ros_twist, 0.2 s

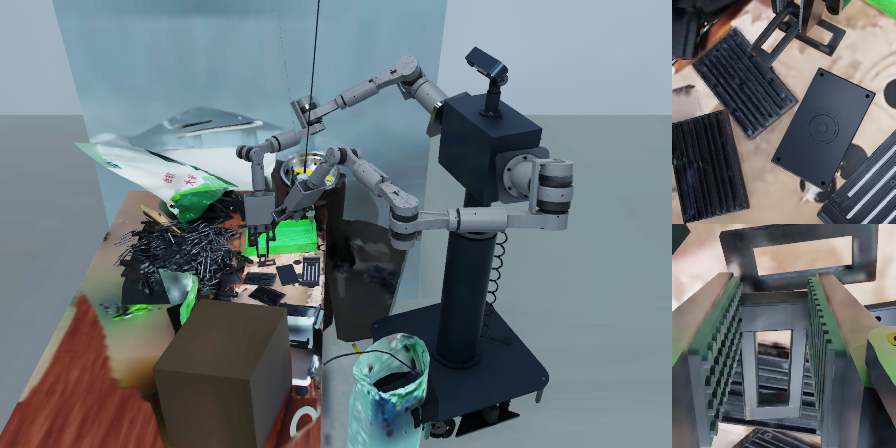R 616 -198 48, 7 25 -97, -97 25 -1, 21. L 560 -112 208, 35 -40 -85, -90 -41 -17, 79. Camera 946 1414 1274, -28 -78 -56, -94 34 0

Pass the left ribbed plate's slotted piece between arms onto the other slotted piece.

right_twist: {linear: {x: -0.003, y: -0.001, z: 0.001}, angular: {x: 0.00, y: 0.01, z: 0.04}}
right_gripper: {position: 0.015}
left_twist: {linear: {x: 0.000, y: 0.000, z: 0.000}, angular: {x: 0.00, y: 0.00, z: 0.00}}
left_gripper: {position: 0.081}
